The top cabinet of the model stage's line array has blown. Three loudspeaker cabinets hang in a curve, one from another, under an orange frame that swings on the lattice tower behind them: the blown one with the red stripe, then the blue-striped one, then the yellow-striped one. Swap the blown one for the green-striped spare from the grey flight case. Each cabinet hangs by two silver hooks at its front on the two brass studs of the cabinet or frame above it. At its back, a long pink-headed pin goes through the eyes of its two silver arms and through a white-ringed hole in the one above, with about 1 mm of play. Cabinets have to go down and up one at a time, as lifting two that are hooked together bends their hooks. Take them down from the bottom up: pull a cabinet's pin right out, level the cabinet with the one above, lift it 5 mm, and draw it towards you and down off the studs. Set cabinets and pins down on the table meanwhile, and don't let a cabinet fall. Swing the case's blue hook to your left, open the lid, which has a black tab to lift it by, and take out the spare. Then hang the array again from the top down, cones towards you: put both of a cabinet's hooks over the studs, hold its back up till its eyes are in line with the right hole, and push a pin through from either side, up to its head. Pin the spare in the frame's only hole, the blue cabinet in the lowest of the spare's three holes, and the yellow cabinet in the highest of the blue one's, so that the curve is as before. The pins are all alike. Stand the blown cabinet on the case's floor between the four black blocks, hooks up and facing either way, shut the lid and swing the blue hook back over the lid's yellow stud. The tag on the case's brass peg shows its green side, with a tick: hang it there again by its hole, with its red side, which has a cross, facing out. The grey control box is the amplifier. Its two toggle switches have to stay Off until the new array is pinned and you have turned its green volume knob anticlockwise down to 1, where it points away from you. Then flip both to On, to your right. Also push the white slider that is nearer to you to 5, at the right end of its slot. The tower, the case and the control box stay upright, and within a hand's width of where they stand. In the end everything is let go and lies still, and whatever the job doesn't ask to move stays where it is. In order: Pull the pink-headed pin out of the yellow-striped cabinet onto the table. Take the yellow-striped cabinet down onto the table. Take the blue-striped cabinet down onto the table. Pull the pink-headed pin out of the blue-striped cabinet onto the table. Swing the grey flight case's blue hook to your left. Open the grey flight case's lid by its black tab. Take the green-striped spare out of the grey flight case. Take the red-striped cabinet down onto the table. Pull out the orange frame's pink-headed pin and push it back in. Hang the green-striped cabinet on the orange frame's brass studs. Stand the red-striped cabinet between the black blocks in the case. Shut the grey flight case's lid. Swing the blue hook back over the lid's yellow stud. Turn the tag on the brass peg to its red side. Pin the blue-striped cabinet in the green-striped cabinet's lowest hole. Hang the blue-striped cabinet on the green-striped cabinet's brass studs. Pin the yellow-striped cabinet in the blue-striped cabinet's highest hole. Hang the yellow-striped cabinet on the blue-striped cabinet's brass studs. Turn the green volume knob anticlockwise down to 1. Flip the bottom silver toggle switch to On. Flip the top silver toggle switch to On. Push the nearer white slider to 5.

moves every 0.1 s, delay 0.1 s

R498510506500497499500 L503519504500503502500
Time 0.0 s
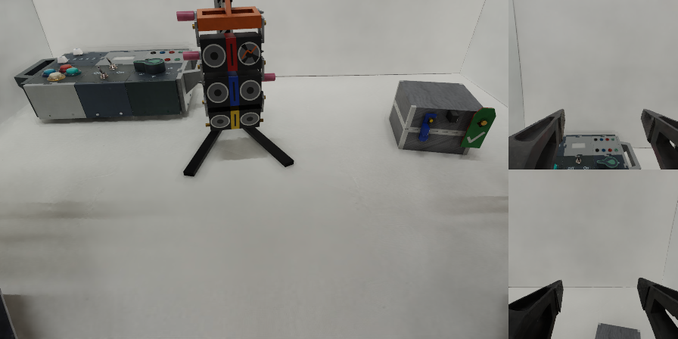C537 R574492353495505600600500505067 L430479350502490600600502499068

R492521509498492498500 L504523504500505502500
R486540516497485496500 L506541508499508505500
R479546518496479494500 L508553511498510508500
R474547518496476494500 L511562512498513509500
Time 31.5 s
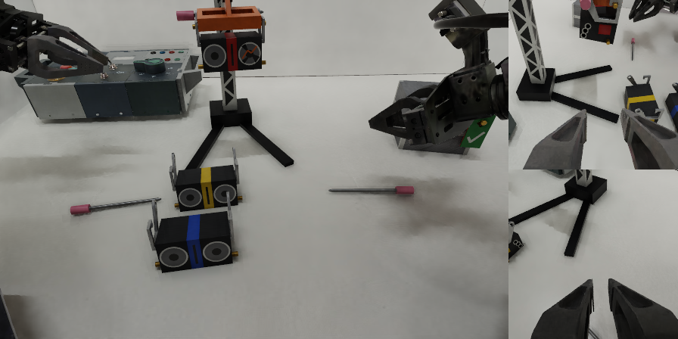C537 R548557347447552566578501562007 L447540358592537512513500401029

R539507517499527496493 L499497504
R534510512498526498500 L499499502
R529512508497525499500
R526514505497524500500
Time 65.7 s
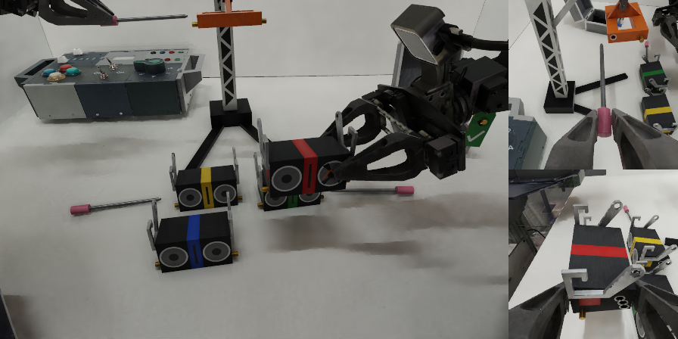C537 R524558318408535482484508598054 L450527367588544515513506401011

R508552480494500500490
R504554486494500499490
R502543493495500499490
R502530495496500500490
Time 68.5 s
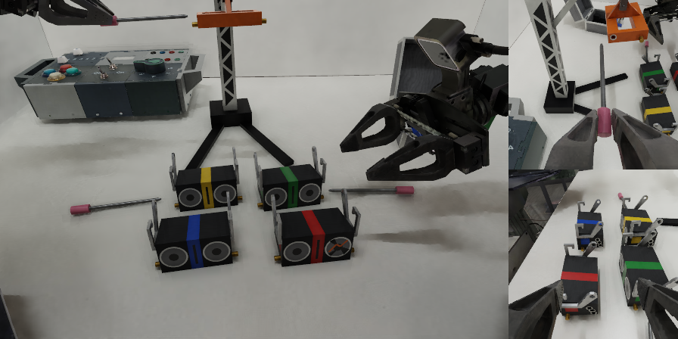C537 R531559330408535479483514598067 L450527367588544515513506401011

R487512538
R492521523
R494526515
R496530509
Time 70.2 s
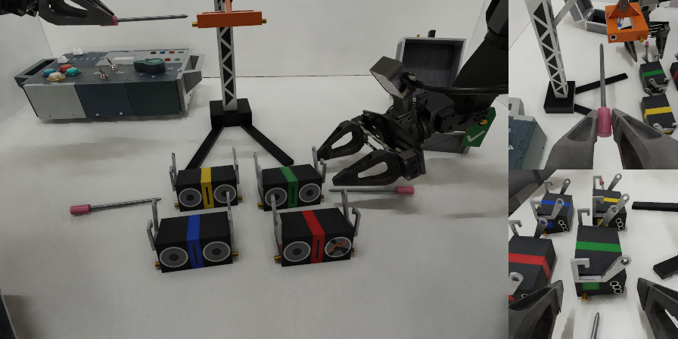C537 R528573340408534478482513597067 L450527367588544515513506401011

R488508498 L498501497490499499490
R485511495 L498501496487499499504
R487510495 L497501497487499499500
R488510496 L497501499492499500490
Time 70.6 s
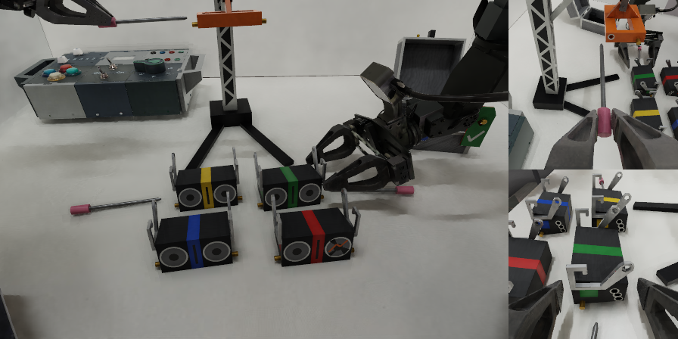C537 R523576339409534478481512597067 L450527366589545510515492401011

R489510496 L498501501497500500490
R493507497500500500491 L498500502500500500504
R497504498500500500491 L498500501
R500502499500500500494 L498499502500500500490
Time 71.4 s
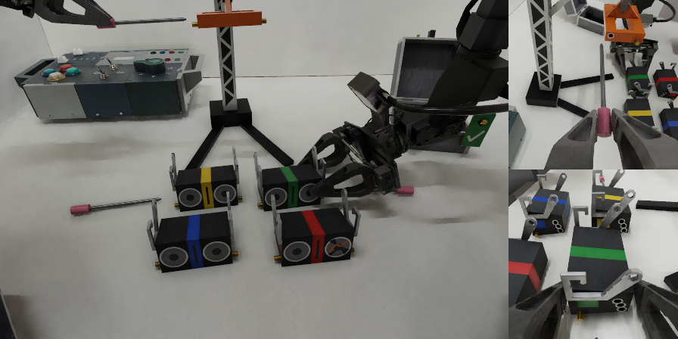C537 R520578338408534478481511598059 L450527366589545508514489402011

R501500499499500500460
R501500500500500500460 L499500500500500500504
R501500500500500500460
R501500500500500500460 L500500501500500500490
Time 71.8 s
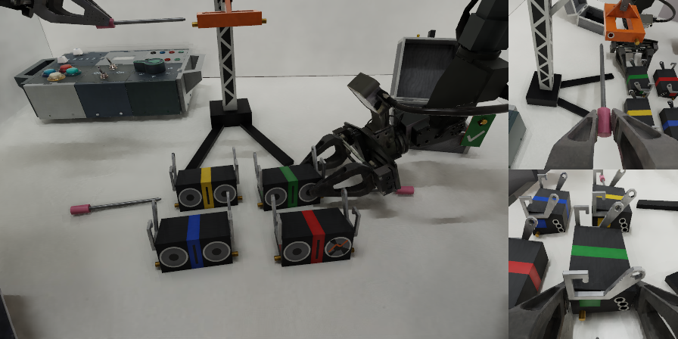C537 R520578338409534478481512598054 L450527366589545508515489402011

hold
L500500500500500500504
R500486499
R500472499 L500500500500500500490
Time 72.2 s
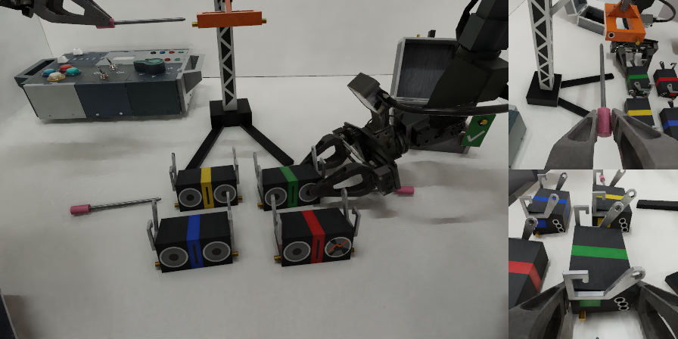C537 R520578338409534478481512597054 L450527366589545508515489402011

R499451500
R498437500 L500500500500500500504
R486437505497501500490
R474443509495500500490 L500500500500500500490
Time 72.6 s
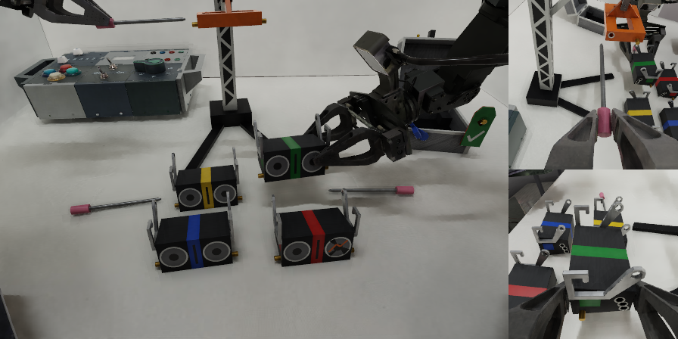C537 R520560340409535479483513598054 L450527366589545508515489402011

R460452516492500500490
R451456524493500500490 L500500500500500500504
R459467532495501500490
R468476537 L500500500500500500490
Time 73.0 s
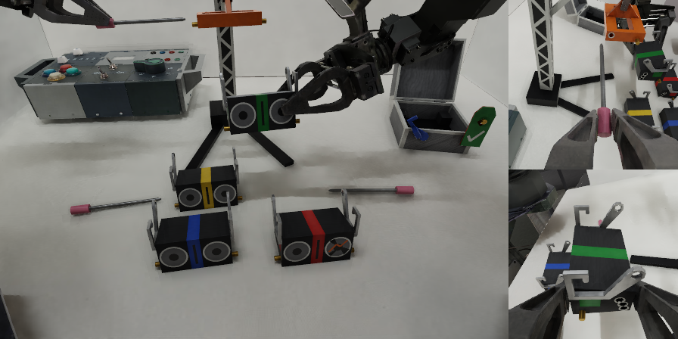C537 R506548345410534474483526595054 L450527366589545508515489402011

R481485539
R489492538 L500500500500500500504
R493491526500501501490
R496487517 L500500500500500500490
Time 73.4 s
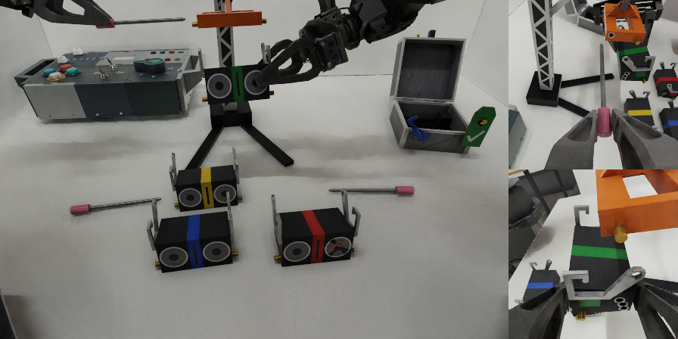C537 R501545356409534475484526595054 L450527366589545508515489402011

R497488509
R498491506 L500500500500500500504
R498492506
R498492505 L500500500500500500490
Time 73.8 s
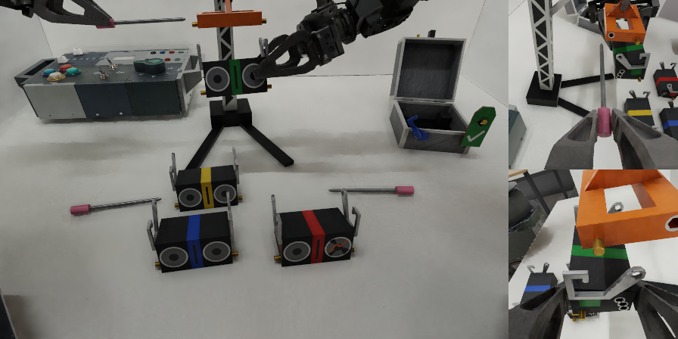C537 R501544357410534475484527595054 L450527366589545508515489402011

R498492505
R498492505 L500500500500500500504
R498493504
R499494503 L500500500500500500490
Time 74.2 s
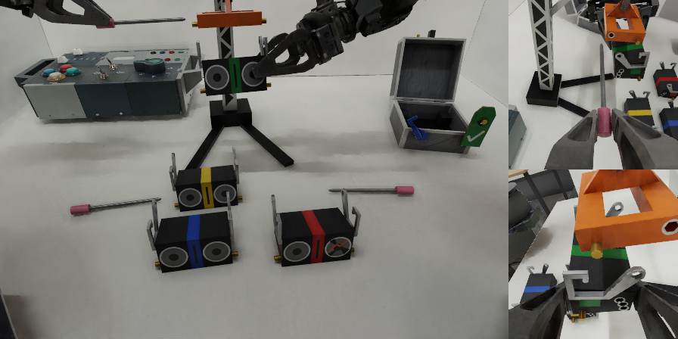C537 R501543358409534475484527595054 L450527366589545508515489402011

R499495502
R500496502 L500500500500500500504
R500498501
L500500500500500500490
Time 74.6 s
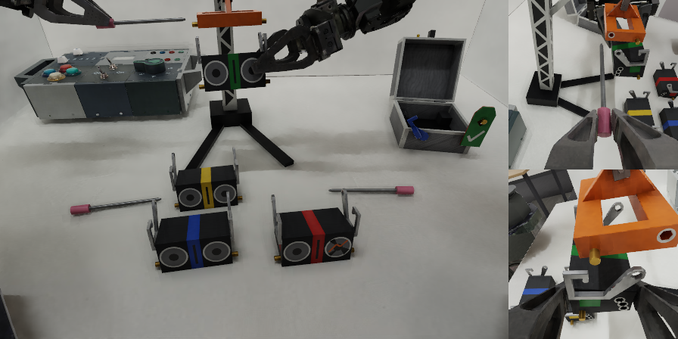C537 R501542358409533476484526595054 L450527366589545508515489402011

hold
L500500500500500500504
hold
L500500500500500500490
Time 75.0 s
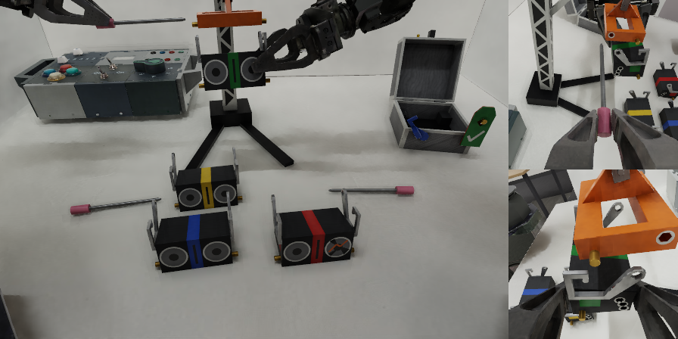C537 R501542358409533476484526595054 L450527366589545508515489402011

hold
R500499501501500501490 L506500501500500500504
R500498501 L512500502
R500495501 L519500502500501501490
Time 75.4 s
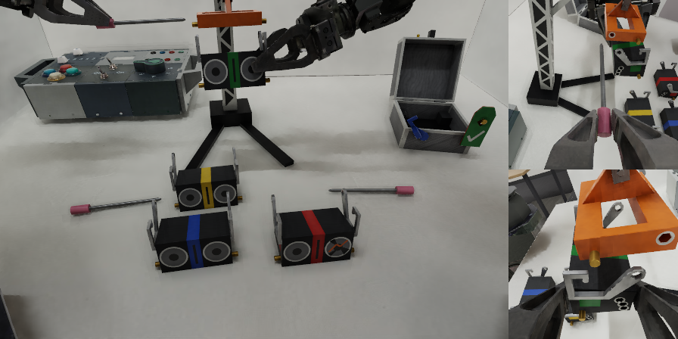C537 R500542359409533476484526595054 L450527366589545509516489402011

R500493502 L524500500
R500492502 L522499498500501500504
R501492502 L516498496
R501495501 L510497496501500500490
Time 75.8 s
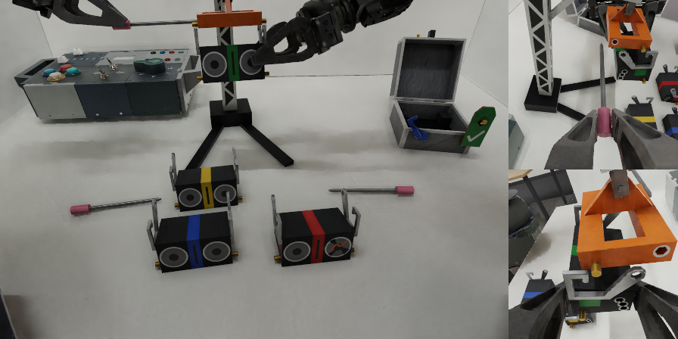C537 R500539359409533476484525595054 L455528367589546508515489402011

R500497501 L507497496
L506498497500501500504
L506497497
L506497497501501499490
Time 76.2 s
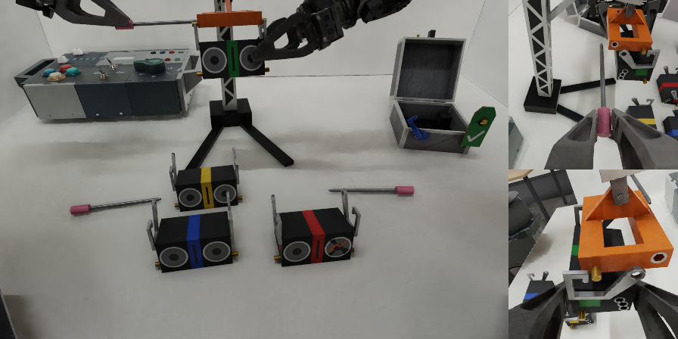C537 R500538359409533476484525596054 L456528367588546509516489402011

L505497497
L505498497500501500504
L503499499
L502500499500501500490
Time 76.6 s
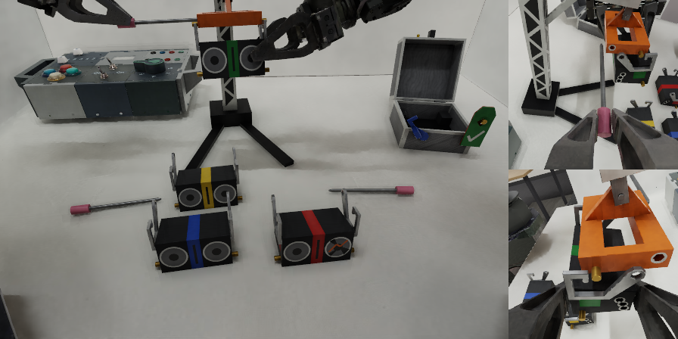C537 R500538359409533476484525596054 L457527366589545508515489402011

hold
L500501499500500500504
L500500499
L499500500500500500490
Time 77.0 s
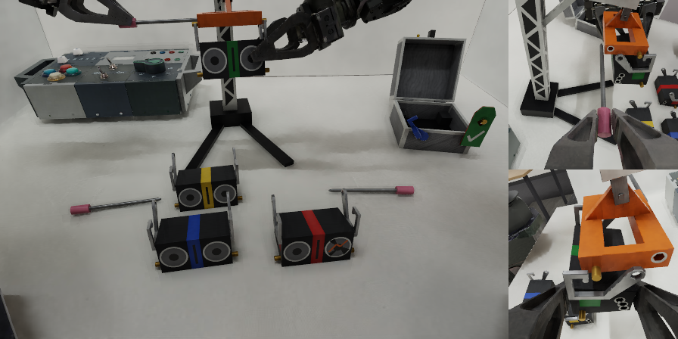C537 R500539359409533476484525596054 L458527366589545508515489402011

hold
L499500501500500500504
R500496501
R500493501 L499500501500500500490
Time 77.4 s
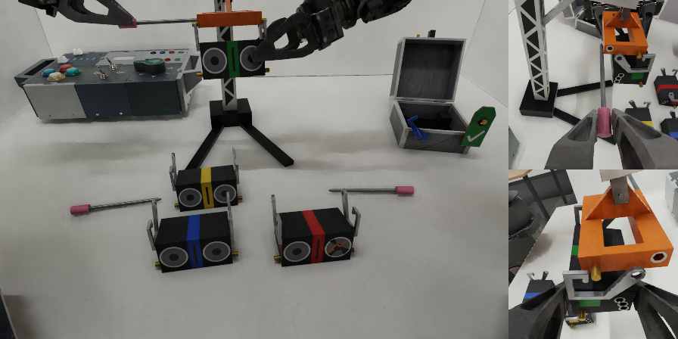C537 R500538359409533476484525596054 L458527366589545508514489402011

R500490501
R500489501 L499500501500500500504
R501492500
R501497499 L500500501500500500490
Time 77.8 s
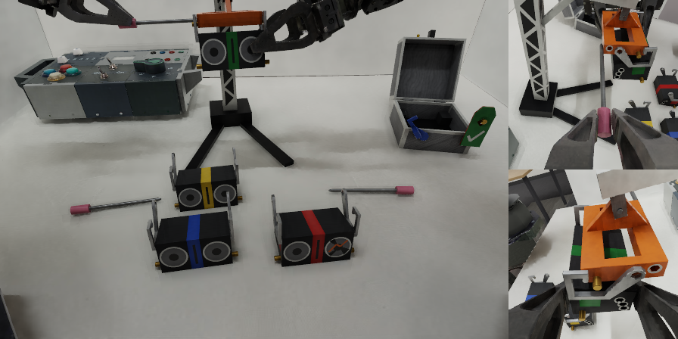C537 R500535360409533476484524596054 L458527366589545508514489402011

R500499503
R499501507 L500500501500500500504
R499502510
R499505510 L500500500500500500490
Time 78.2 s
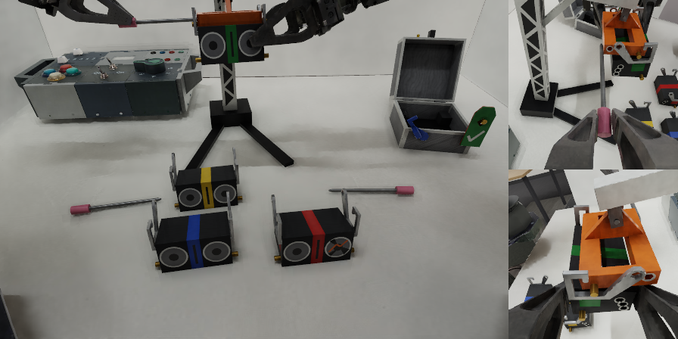C537 R500534361409533476483523596054 L457527366589545508514489402011

R500505508
R500504505 L500500500500500500504
R500504503
R501504503 L500500500500500500490
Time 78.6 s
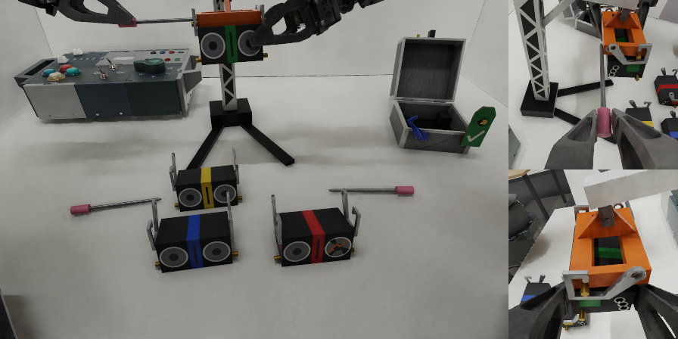C537 R500535363409534476483523596054 L457527366589545508514489402011

R500503502
R500503502 L500500500500500500504
R500503501
L500500500500500500490
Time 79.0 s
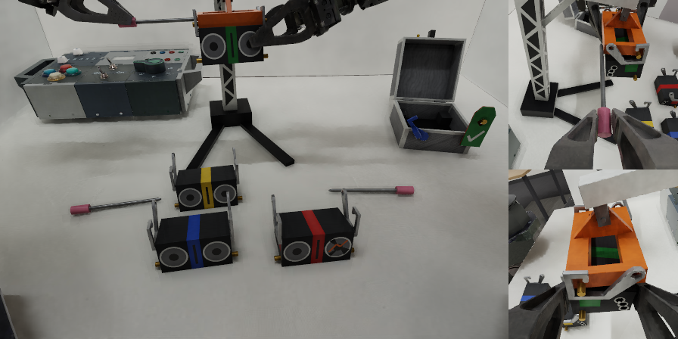C537 R500535363409533476484524596054 L457527366589545508514489402011

hold
L500501499500500500504
hold
L500500500500500500490
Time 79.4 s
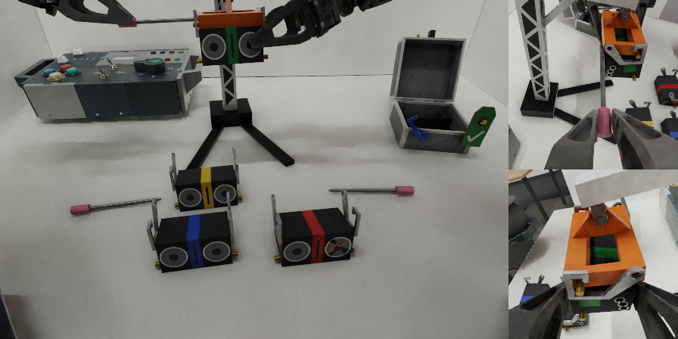C537 R500535363409533476484524596054 L457527366589545508514489402011

R500502500
R500504500501500500490 L500500500500500500504
R500505499 L500500500500500500490
R500507499
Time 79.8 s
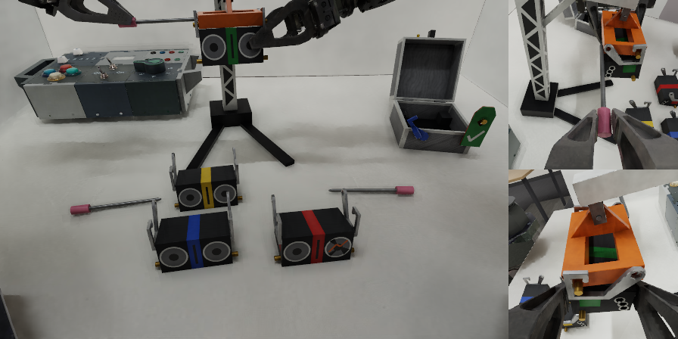C537 R500536364408532476484524596054 L457527366589545508514489402011

R501507499 L500500500500500500504
R501506498
R501504500505499500490 L488500498500500500490
R500504501509499500490 L477500496
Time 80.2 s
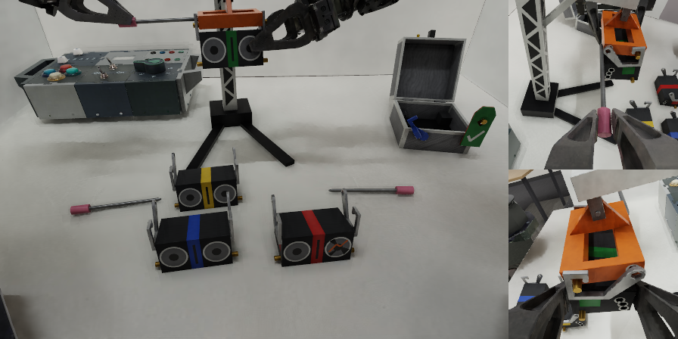C537 R500537364408532477483522596054 L457527366589545508514489402011

R500503502512500501490 L481497492506499502504
R499502502512500501490 L492494490511498503500
R500501502512500501490 L501494492509499503490
R500499501512500501490 L501496495504499501490
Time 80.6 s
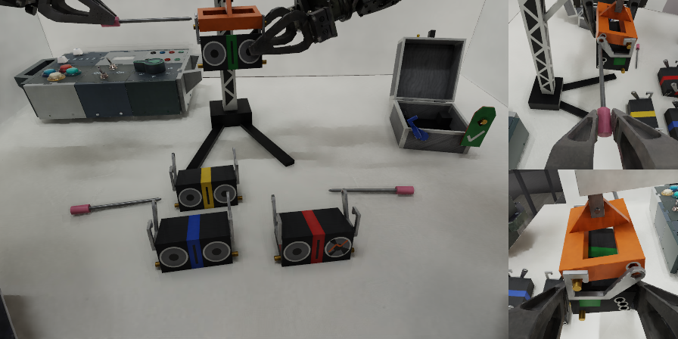C537 R499538367408533482483508598054 L452526364587547512515498401011

R500499498508500500490 L501499498501499500504
R501498497504500500490 L501499498
R501498495 L501499498
R501498495 L501499499500500500490
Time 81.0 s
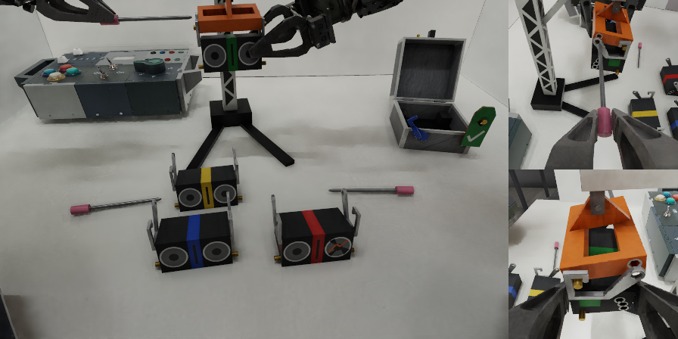C537 R499538368407534484484502599054 L453526363587547513515499401011

R501498495
R501498495 L500500499500500500504
R501499497
R500499498 L500500500500500500490
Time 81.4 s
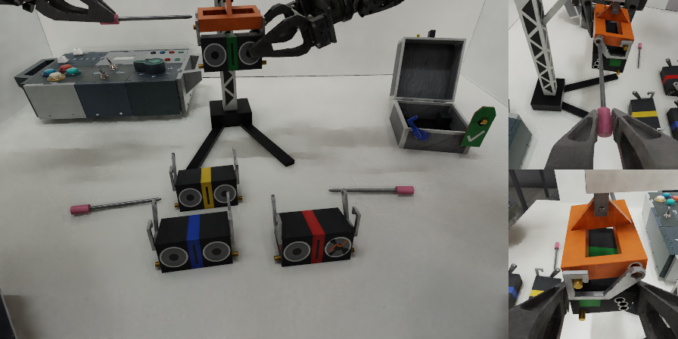C537 R500537367407534485484501599054 L453525363587547513516499401011

hold
L500500500500500500504
hold
L500500500500500500490
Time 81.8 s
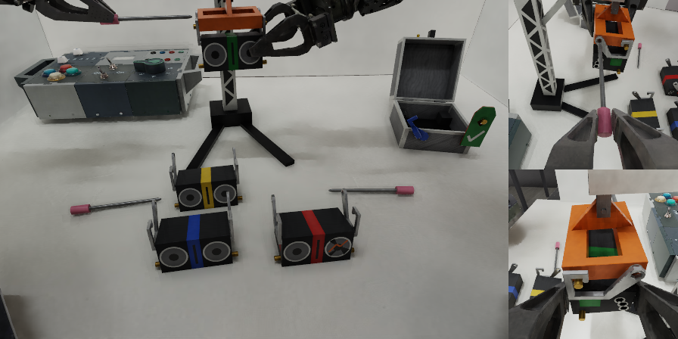C537 R500537367407534485484501599054 L453525363587547513516499401011

hold
L501499500500500500504
L502498500
L504498500500500500490
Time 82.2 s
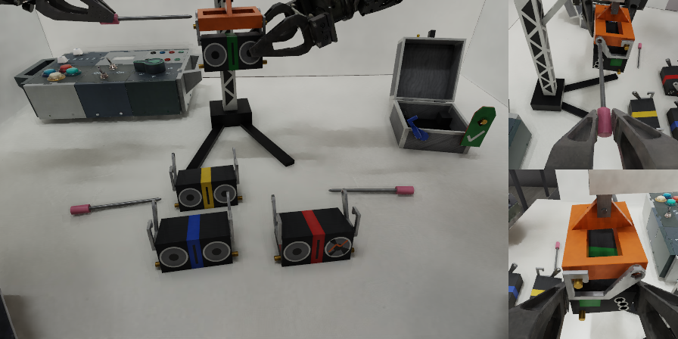C537 R500537367407534485484501599054 L453525363587547513516499401011

L505499500
L506500500500500500504
L507500500
L507500500499500499490
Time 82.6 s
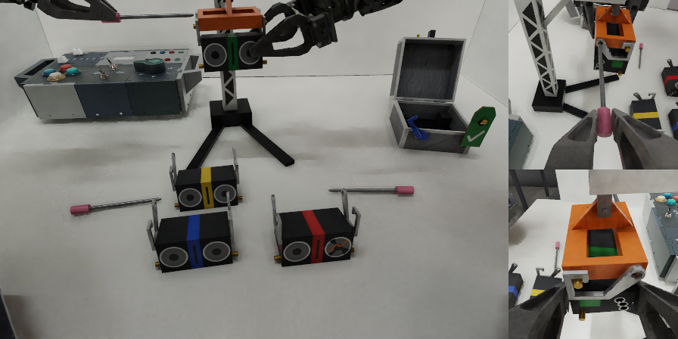C537 R500537367407534484484501599054 L454525363587547514516500401011

L507500500
L508500501499500500504
R499500500 L510499501
R498500500 L510499501499500499490
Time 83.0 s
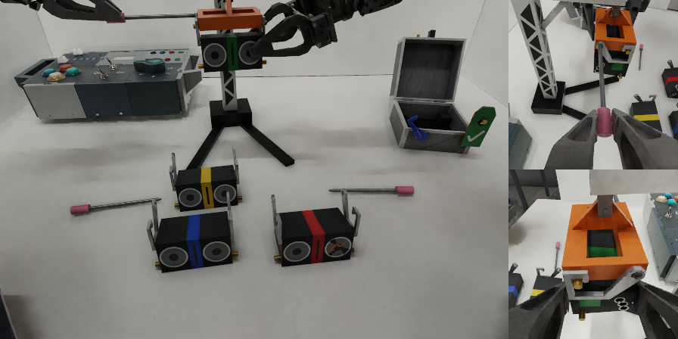C537 R500537367407534484484501599054 L456525364587547514516500401011

L509499501
L509499501499500499504
L509498501
L510499501499500499490
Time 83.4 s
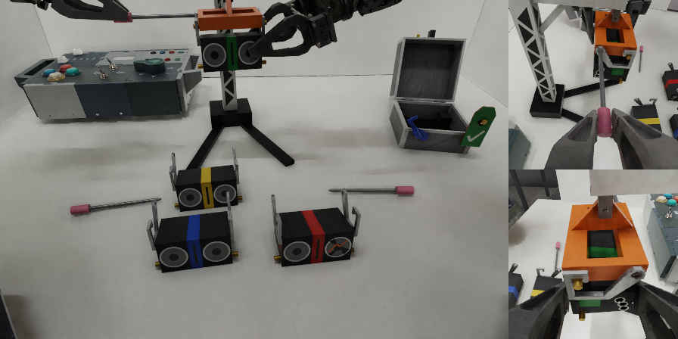C537 R499537367407534484484501599054 L458525364587547514516500401011

L511498501
L510498501500500500504
L510498501
L511498501500500499490
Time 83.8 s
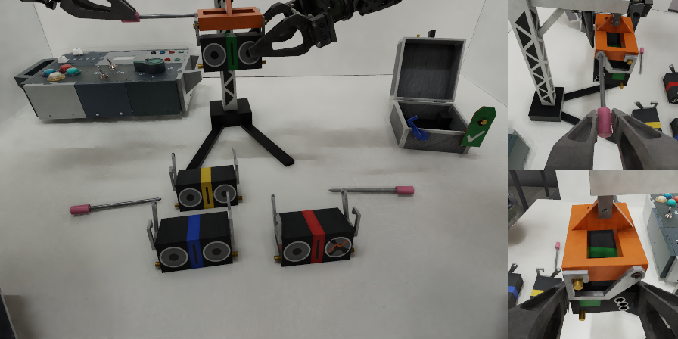C537 R499537367407534484484501599054 L460525364587548514516500401011

L511499501
L511498501499500499504
L512499502
L511499502499500499490
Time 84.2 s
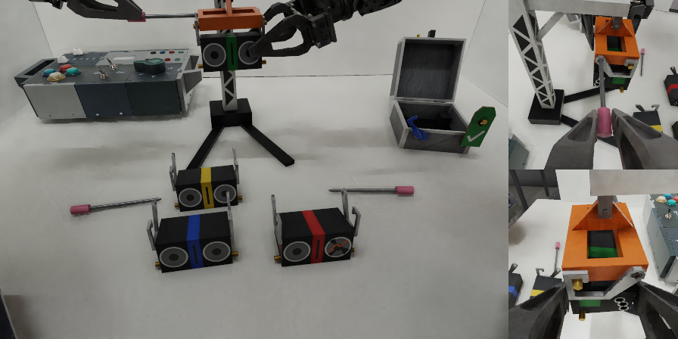C537 R499537367407534484484500599054 L462525365587548514516500401011

L511498502
L512498502499500499504
L512499501
L512499502499500499490
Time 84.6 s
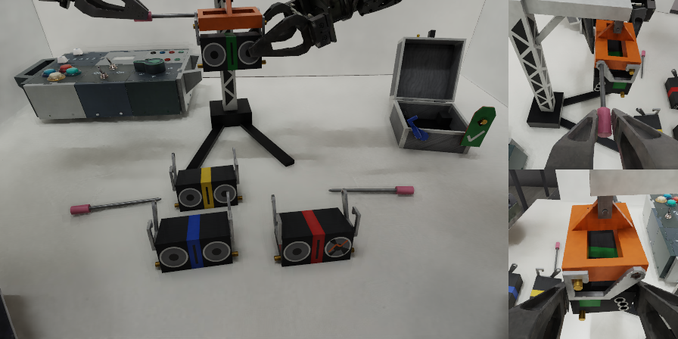C537 R499537367407534485484500599054 L465525365587548514516500401011

L512499502
L512498501500501499504
L513499501
L513499502499501499490
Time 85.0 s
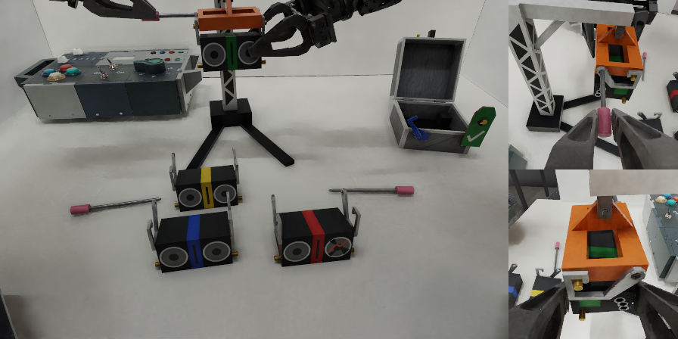C537 R499537367407534485484500599054 L466525366587548514516500401011

L513499502
L515499501499501499504
L516499502
L515499502499501499490
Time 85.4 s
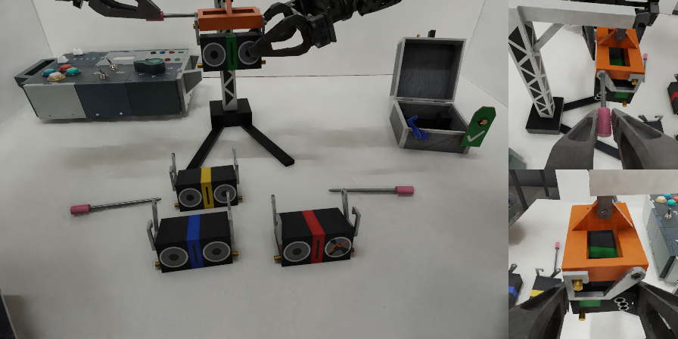C537 R499537367407534485484501599054 L469525366587548515517500401011

L514499502
L515499502499501499504
L515499502
L515499502500501499490
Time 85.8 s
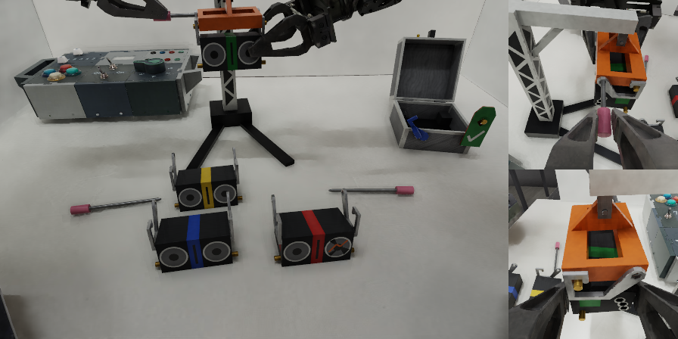C537 R499537367407534485484501599054 L471525367586548515517500401011

L515499502
L515499502499502499504
L514498502
L515498502499502499490
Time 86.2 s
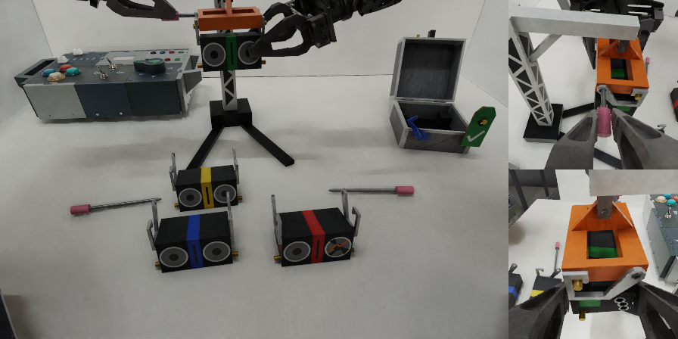C537 R499537367407534485484501599054 L473525367586548515517500401011

L513499502
L515499502500501499504
L516499502
L513499502500501499490
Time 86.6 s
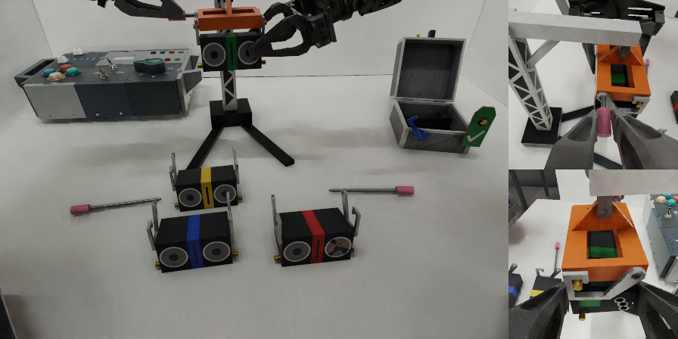C537 R499537367407534485484501599054 L476525367586548515517500401011

L510499502
L508499501499501499504
L507499501
L506498501499501499490
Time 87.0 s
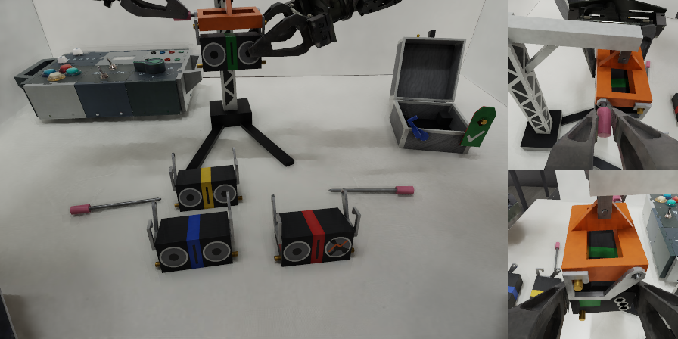C537 R499537367407534485484501599054 L477525368586548515517500401011

L506498501
L505499500500501499504
L503499500
L502499500500501500490
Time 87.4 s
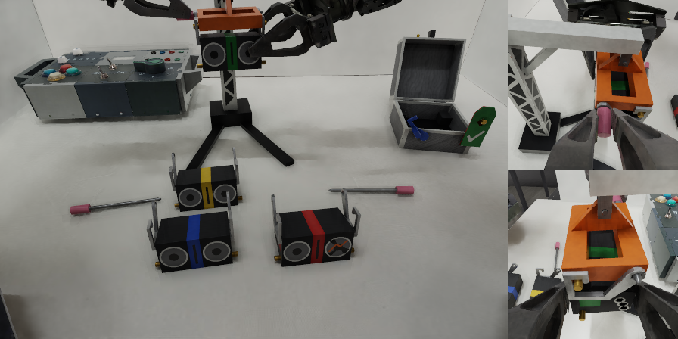C537 R499537367407534485484501599054 L478525368587548514516499401011

L502499500
L501499500500500500504
L500499500501500500490
hold
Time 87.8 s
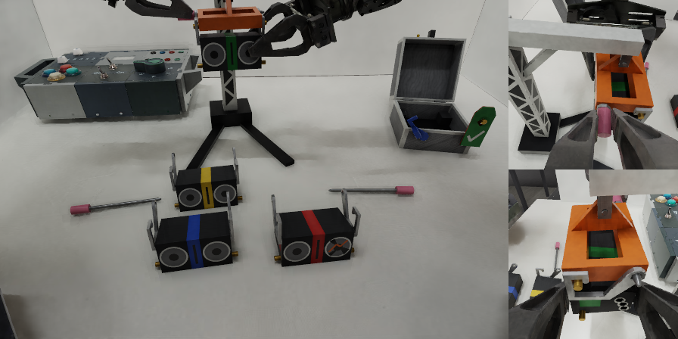C537 R499537367407534485484501599054 L478525368587548514516499401011

L501499500500500500526
L500499500500500500526
L499500500500500500519
L495501501
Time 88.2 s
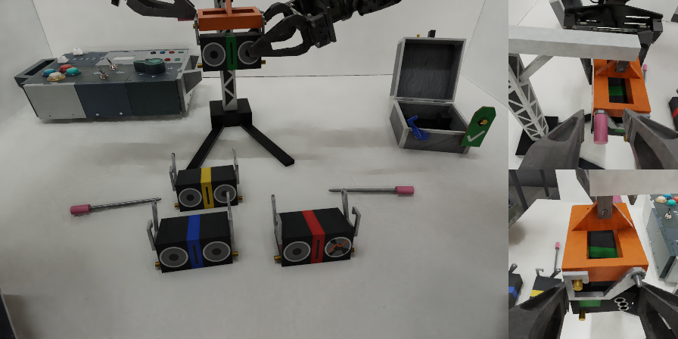C537 R499537367407534485484501599054 L480525367587547513515499401035

L495501502
L496501501
L496501501
L497501501
L497501501
